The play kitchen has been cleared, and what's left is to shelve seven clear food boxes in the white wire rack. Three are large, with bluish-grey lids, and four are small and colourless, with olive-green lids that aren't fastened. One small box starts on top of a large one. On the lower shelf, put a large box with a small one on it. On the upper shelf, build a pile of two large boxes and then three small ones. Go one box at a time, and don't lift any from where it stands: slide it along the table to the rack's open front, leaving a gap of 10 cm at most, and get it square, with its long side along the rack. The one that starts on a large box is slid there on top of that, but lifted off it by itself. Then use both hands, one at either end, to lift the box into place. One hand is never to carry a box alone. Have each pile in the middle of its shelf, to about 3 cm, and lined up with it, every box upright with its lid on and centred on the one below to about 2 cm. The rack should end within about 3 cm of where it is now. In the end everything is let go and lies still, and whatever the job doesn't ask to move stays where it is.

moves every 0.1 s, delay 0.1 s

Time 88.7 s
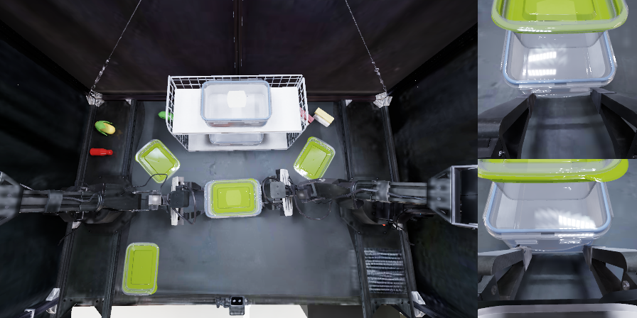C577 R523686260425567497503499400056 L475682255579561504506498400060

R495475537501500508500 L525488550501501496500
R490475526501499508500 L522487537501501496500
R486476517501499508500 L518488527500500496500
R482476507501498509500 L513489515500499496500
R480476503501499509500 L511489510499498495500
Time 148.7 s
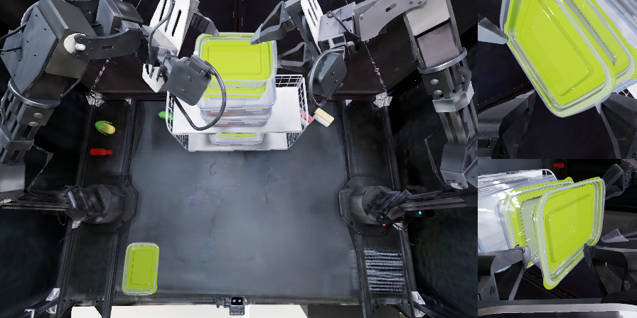C577 R514585321422562511561579490057 L489585322554569548449572454060

R488500484499497504500 L513513490498503498500
R489496484500497504500 L512510491498503498500
R489494484500497504500 L512507490498503498500
R488493483500496504500 L512507491498503499500
R488494483499496504500 L512506490498503499500
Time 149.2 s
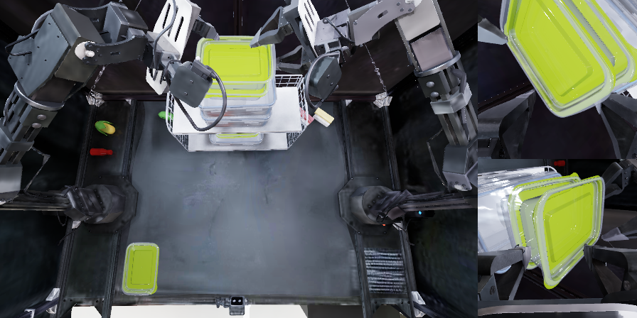C577 R514587322422562511561579490057 L489587322555569548449573454060

R488493483500496504500 L512507490498503499500
R488493483500496504500 L512506490498503499500
R488494483499496503500 L512507490498503499500
R488494482499496503500 L512506490498503499500
R488494483499496503500 L512506490498503499500
R490493486500497504500 L511505490498503499500
R492493490500497503500 L510504491498502499500
R497491494500498503500 L503500495499501499500
R502488498501499503500 L497495498
R511485497501500502500 L487495498499500500500
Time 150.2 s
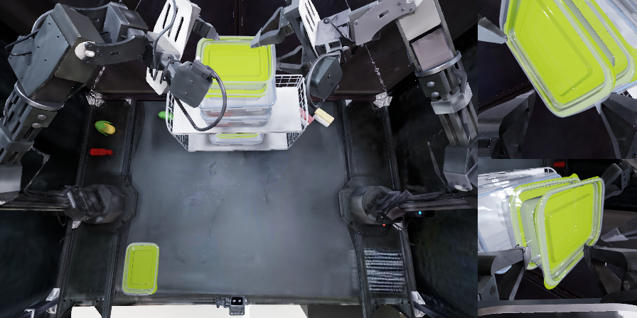C577 R514587322422561510560579490056 L489587322555569548449572454060

R519485496 L479496498499499501500
R525482489502501500500 L469496486497496501500
R526481481503500499500 L465500473494495502500
R519485467502498497500 L462504454492492504500
R512489461502498495500 L462509440490492505500
